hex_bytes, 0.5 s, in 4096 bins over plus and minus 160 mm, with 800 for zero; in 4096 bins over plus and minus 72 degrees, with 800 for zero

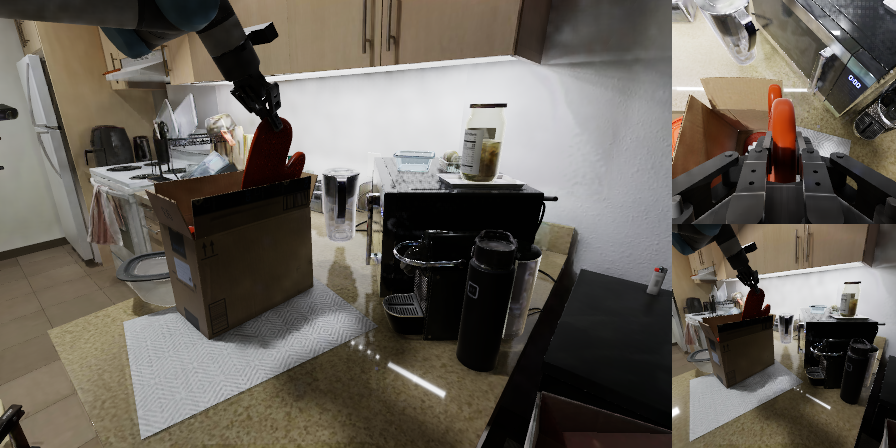R -136 29 719, 34 84 41, 76 1 -65, 18. Camera 480, 0 34 94, 100 1 0

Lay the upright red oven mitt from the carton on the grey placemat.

9418075DF800800800FFF
